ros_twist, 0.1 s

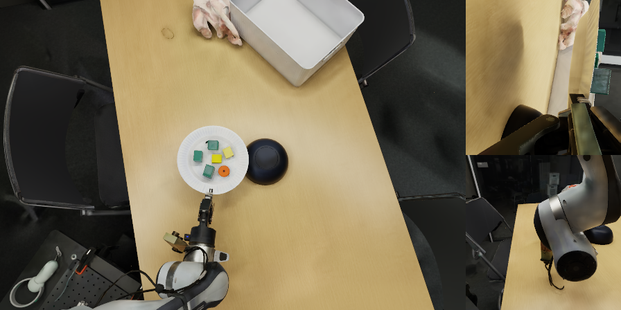R 606 -130 113, 87 43 -24, 20 14 97, 2. Camera 569 -243 1078, 18 12 -98, 54 -84 0

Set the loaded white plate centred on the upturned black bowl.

twist: {linear: {x: 0.077, y: -0.098, z: -0.002}, angular: {x: -0.01, y: 0.00, z: -0.07}}
gripper: {position: 0.000}
